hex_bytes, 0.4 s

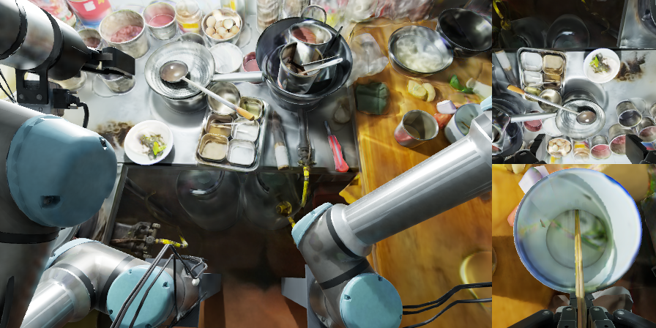R 783 813 398, 3 99 11, 98 -1 -21, 11. L -253 388 334, 1 89 46, -100 -1 5, 87. Camera 988, -1 93 38, 100 1 0

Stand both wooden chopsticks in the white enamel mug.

800800800800800800A83800800800800800800014
